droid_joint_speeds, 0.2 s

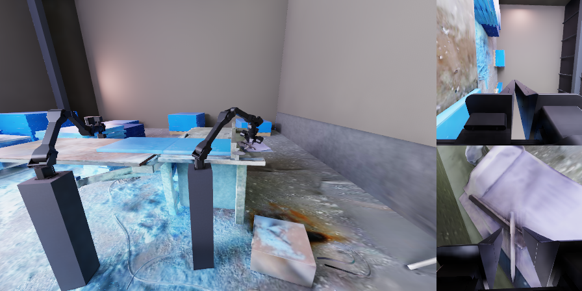R joints -59 134 113 -43 -21 -8, 336 -839 47, 50 -15 -85, -66 -71 -26, 34. L joints 2 129 80 50 1 -90, 634 420 171, 100 2 3, -3 0 100, 0. Camera -842 -387 378, 95 -14 -28, -15 -99 0

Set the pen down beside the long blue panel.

[0.01, 0.06, 0.03, 0.03, 0.00, 0.01, 0.60, 0.00, 0.00, 0.00, 0.00, 0.00, 0.00, 1.00]
